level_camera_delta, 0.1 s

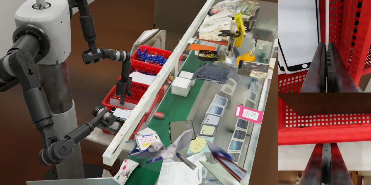R -143 1309 1378, 19 88 43, 91 0 -41, 0. L -99 1274 1597, -12 95 -29, -34 -31 -89, 1. Camera 1366, 0 60 80, 100 0 0

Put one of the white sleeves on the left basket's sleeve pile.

L504475506500500500499
